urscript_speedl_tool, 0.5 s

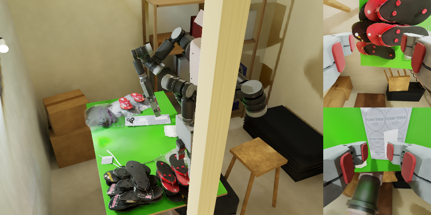R -23 1057 1474, 34 92 -17, 0 18 98, 47. L 115 953 908, 4 100 1, -35 0 94, 106. Camera 1120, 0 56 83, 100 0 0

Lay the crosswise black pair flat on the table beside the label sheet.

speedl(in_tool([-0.003, -0.002, -0.011, 0.00, 0.01, 0.01]), a=5) # right
rq_move(145) # right
speedl(in_tool([0.000, 0.000, 0.000, 0.00, 0.00, 0.00]), a=5) # left
rq_move(0) # left
